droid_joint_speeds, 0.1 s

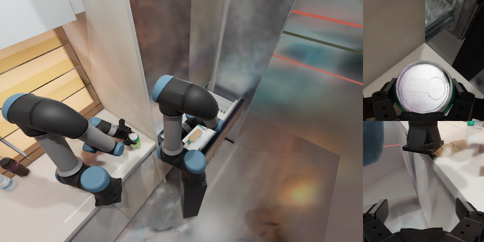R joints -218 -84 144 -83 -69 191, 193 -119 392, -46 81 -38, 88 48 -4, 85. L joints -207 -81 155 -186 -125 55, 304 88 382, 1 -64 -76, -100 -2 0, 62. Camera -386 -110 1381, 61 -11 -78, -18 -98 0

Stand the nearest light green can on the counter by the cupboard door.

[0.00, 0.00, 0.00, 0.00, 0.00, 0.00, 0.00, 0.01, -0.03, -0.01, 0.05, 0.00, 0.01, 0.72]
